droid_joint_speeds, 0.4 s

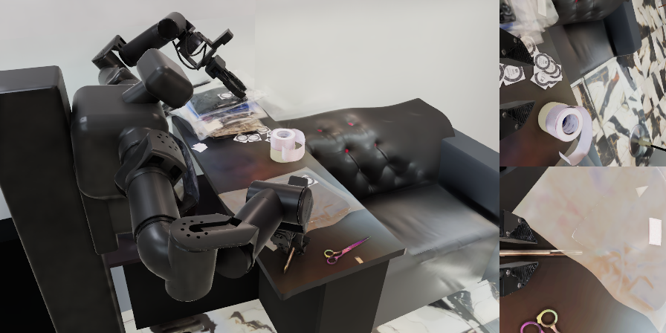R joints -53 -91 56 -138 -77 53 9, 353 -236 18, 30 39 -87, 79 -61 0, 24. L joints 44 73 83 -124 103 77 5, 403 398 211, 66 -24 -71, -34 -94 0, 45. Camera -24 -1018 844, 26 80 -54, 95 -30 0

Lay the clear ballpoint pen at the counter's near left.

[0.00, 0.01, -0.01, 0.01, 0.01, -0.01, 0.00, 0.77, 0.00, 0.00, 0.00, 0.00, 0.00, 0.00, 0.00, 0.56]
